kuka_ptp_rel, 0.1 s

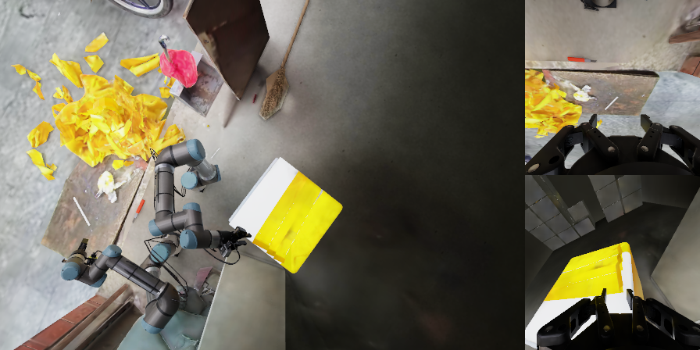R joints -143 -105 69 -81 -48 -203, -483 -124 870, -73 -14 -67, 18 91 -38, 44. L joints 72 -126 113 -103 -81 -17, 375 314 612, 46 2 -89, -2 100 1, 88. Camera -464 -387 2109, 1 -4 -100, -94 -35 0

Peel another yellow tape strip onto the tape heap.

R: PTP_REL {A1 1.37, A2 0.69, A3 1.04, A4 -2.66, A5 -0.71, A6 1.48}
R: GRIP(44.4)
L: GRIP(87.6)
